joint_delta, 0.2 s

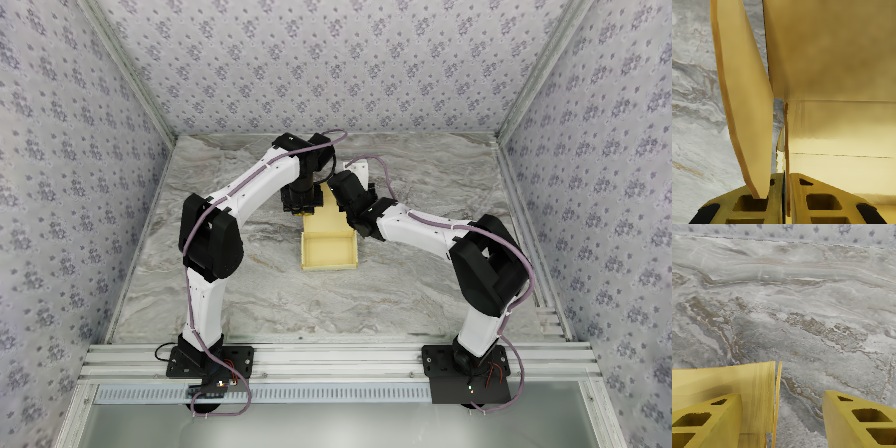R joints 43 104 69 -8 34 24, 415 -51 136, 83 -1 -56, 3 -100 6, 39. L joints -34 122 112 -79 -4 -37, 356 89 114, 5 6 -100, 8 -100 -6, 1. Camera -113 -3 855, 50 1 -86, 0 -100 -1

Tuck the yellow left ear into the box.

R514470491481508509501 L500501500510507486499
